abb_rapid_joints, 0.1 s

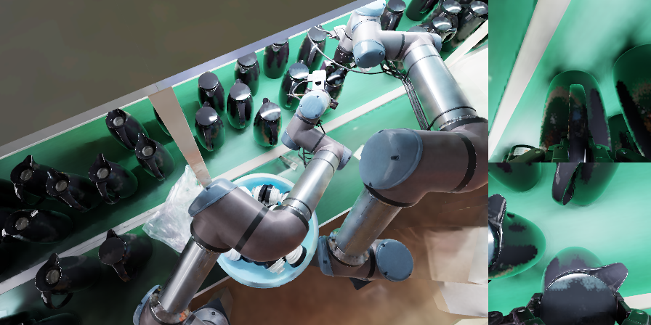R joints 59 -65 79 -105 -90 160, 650 -487 201, 0 -1 -100, -10 -99 1, 78. L joints 26 -38 63 -159 -87 -2, 611 -430 156, 40 -58 -71, 82 57 0, 19. Camera 191 90 1016, 31 -13 -94, -39 -92 0
T_ROB_R: MoveAbsJ [58.7,-64.8,79.3,-105.0,-90.5,160.0], vmax, fine, tool0;
T_ROB_R: g_MoveTo 78.1;
T_ROB_L: MoveAbsJ [26.3,-38.3,63.5,-159.4,-87.1,-2.1], vmax, fine, tool0;
T_ROB_L: g_MoveTo 19.4;

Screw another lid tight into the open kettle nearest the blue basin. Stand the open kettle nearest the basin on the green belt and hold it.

T_ROB_R: MoveAbsJ [58.7,-64.9,79.1,-104.9,-90.5,159.7], vmax, fine, tool0;
T_ROB_R: g_MoveTo 59.6;
T_ROB_L: g_MoveTo 0.2;
